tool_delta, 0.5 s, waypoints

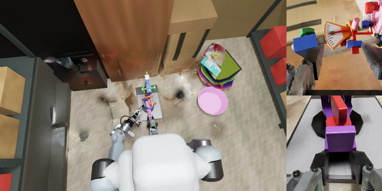R 35 1465 336, -17 46 87, 98 0 19, 30. L -24 1292 373, 59 13 80, -25 97 3, 55. Camera 1493, -1 94 34, 100 1 0

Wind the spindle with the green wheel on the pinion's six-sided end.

R501491500502500500485 L500500500500500500501
